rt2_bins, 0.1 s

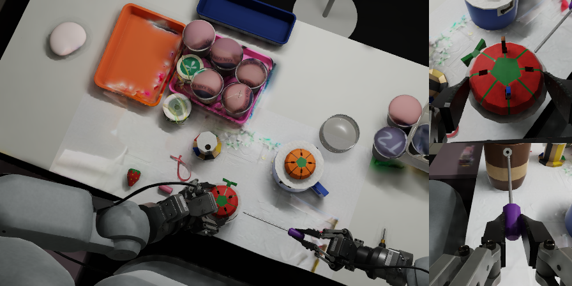R 245 -122 90, 2 88 -48, 100 -2 0, 18. L 245 68 131, 42 -45 -79, -73 -69 0, 72. Camera 141 41 1317, 19 7 -98, 36 -93 0

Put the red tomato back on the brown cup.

0 128 128 128 128 128 128 255 128 128 127 128 128 128 176
